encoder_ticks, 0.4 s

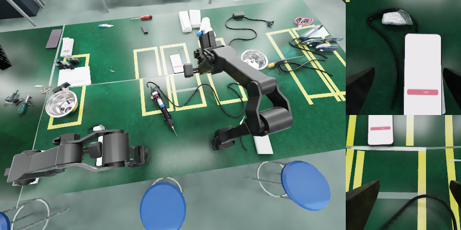R joints 8 88 65 -38 3 6, 375 -158 134, 50 1 -87, 2 -100 0, 86. L joints 91 79 54 -66 25 92, 69 414 101, 42 -1 -91, -1 -100 0, 83. Camera -39 39 659, 34 -4 -94, -15 -99 -1
2139,3047,2793,1616,2086,2115,86,3085,2941,2658,1300,2330,3092,83

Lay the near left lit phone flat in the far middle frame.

2139,3047,2793,1616,2086,2115,86,3180,2905,2630,1242,2327,3207,86
